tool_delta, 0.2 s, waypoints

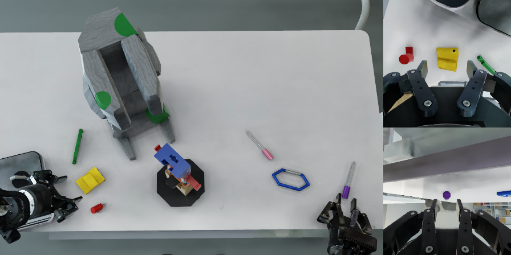R 414 1154 127, 30 50 81, -94 0 34, 37. L -317 1123 153, 39 87 31, -63 0 78, 66. Camera 1183, 0 96 28, 100 0 0

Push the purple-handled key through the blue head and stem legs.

R501500520502501502495 L500500500500500500499
